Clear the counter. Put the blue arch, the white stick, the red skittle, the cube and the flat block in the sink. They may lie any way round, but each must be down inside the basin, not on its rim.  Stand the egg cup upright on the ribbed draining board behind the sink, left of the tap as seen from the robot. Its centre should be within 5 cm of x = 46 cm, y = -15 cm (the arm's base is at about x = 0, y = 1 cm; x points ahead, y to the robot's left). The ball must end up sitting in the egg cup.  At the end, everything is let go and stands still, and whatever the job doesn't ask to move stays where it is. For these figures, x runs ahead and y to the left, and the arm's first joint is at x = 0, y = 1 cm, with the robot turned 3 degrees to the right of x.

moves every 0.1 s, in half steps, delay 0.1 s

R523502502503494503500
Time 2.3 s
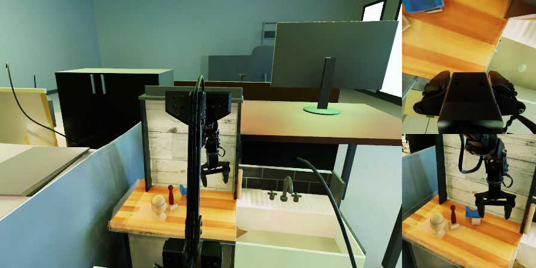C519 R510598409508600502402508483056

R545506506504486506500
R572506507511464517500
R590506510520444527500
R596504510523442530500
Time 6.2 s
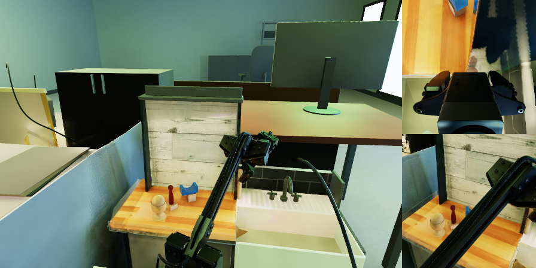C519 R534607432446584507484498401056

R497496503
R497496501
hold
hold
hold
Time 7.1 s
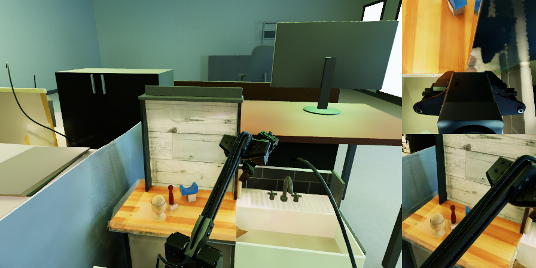C519 R534607433446584508484499401033

R498502499500500500476
R498502499500500500486
R498500499500500500486
R500500500498500499486
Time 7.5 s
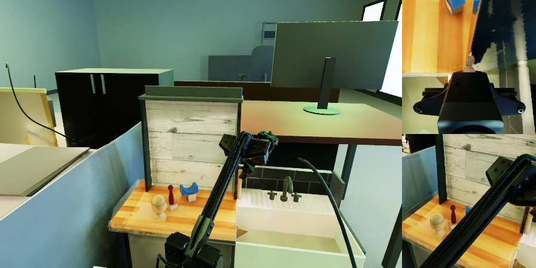C519 R535607433447584509484501401014

R513492488
R526482476
R539476457497500497490
R554470447499504491490
R569488417497506467490
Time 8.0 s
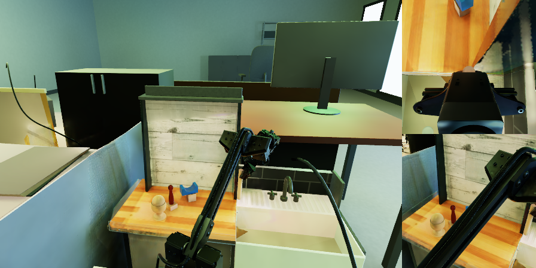C519 R535605429446584506488499401014

R588506390494508447490
R587514379492508431490
R585522384494506419490
R584532399493506416490
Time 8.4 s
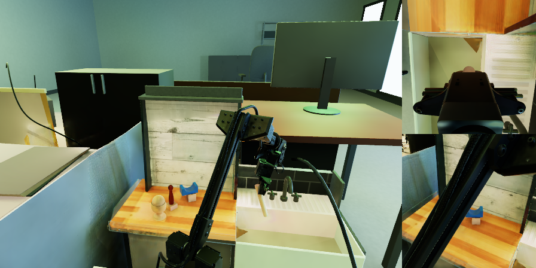C519 R549609408483599500488498401014

R586538410491508416490
R598556436490506417490
R603574457489504421490
R583596484488502434490
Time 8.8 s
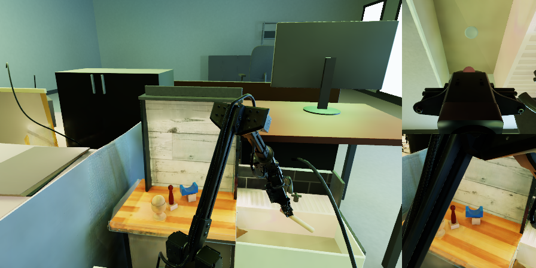C519 R569616394547588494484502401014

R560620492485500448490
R535616492488500470490
R513598494495500485490
R507572494498500493490
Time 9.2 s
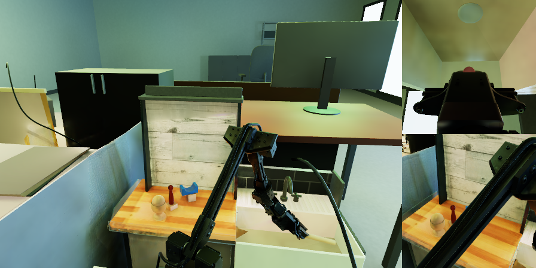C519 R580635393573568490484502401014

R505554493
R506536496
R508526496
R507514498
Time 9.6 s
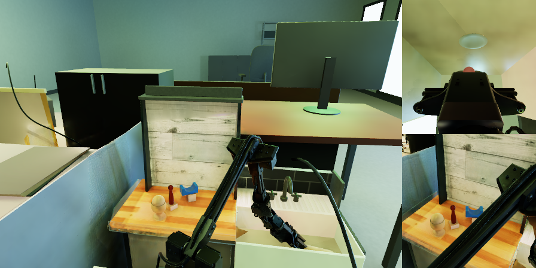C519 R580644392574567490485501401014

R507508498
R507502498
R509502499
R509502499
R509500499
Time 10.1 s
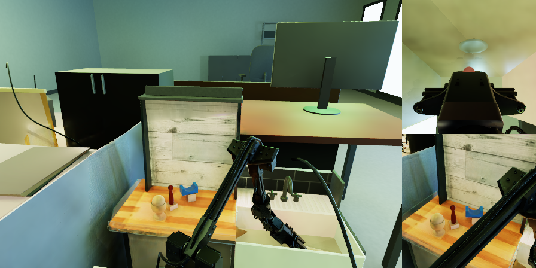C519 R580645393574567490485501401014

R505502498
R505502498
R503500497
hold
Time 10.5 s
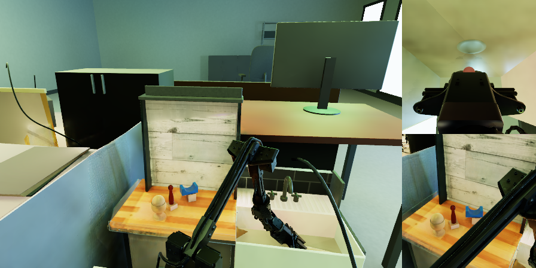C519 R580645393574566490485502401014

hold
R500498500500502500540
R500498500500500500540
R498484499499500502533
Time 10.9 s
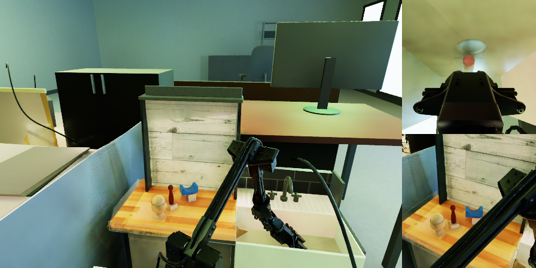C519 R580645393574566490485502401032

R499468497499500502513
R492446499502504501500
R489420502504508501500
R455402511515528501500
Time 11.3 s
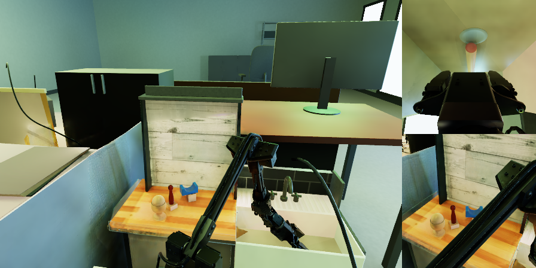C519 R579640392573567488482502402055

R423396518525548503500
R391416536533558504500
R373434549539564504500
R372456546538568506500
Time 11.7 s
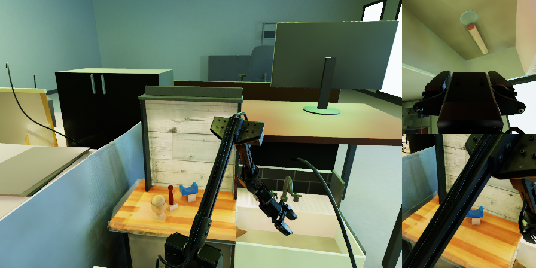C519 R565624392563572470444516419055

R377466544540570506500
R386470543541572505500
R391474541540572506500
R394474544540572506500
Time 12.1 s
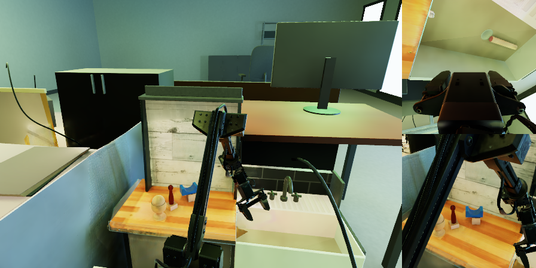C519 R541619398541583462410530470055

R395472547540572506500
R396472555540572506500
R397472560540572508500
R392472567540572508500
